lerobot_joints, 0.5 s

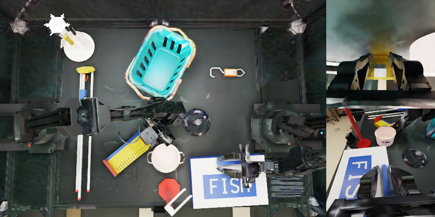R joints 65 -5 73 -102 50 154, -139 -231 75, -4 84 -53, 100 4 0, 30. L joints 5 49 -21 -26 103 148, -49 60 26, -49 56 -67, -75 -66 -1, 29. Camera -1 3 888, 9 -1 -100, 0 -100 1
{"right_j1.pos": 65.3, "right_j2.pos": -4.8, "right_j3.pos": 73.0, "right_j4.pos": -102.5, "right_j5.pos": 50.2, "right_j6.pos": 153.6, "right_grip.pos": 50, "left_j1.pos": 4.8, "left_j2.pos": 49.2, "left_j3.pos": -21.2, "left_j4.pos": -26.3, "left_j5.pos": 103.2, "left_j6.pos": 148.3, "left_grip.pos": 49}

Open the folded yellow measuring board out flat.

{"right_j1.pos": 65.3, "right_j2.pos": -4.8, "right_j3.pos": 73.0, "right_j4.pos": -102.5, "right_j5.pos": 50.2, "right_j6.pos": 153.6, "right_grip.pos": 49, "left_j1.pos": 6.8, "left_j2.pos": 52.4, "left_j3.pos": -29.6, "left_j4.pos": -25.9, "left_j5.pos": 107.2, "left_j6.pos": 147.9, "left_grip.pos": 49}
